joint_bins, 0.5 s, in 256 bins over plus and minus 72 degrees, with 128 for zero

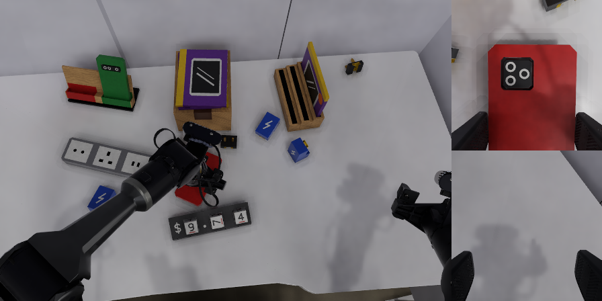R joints -26 47 -40 2 41 -4, 230 -402 185, 64 -27 -72, -39 -92 0, 79. L joints -43 118 -90 7 53 -19, 352 9 33, 22 -10 -97, -47 -88 -1, 65. Camera 100 -34 799, 37 -3 -93, -7 -100 0

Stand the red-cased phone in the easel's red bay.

128 128 128 128 128 128 205 149 101 164 138 85 127 135
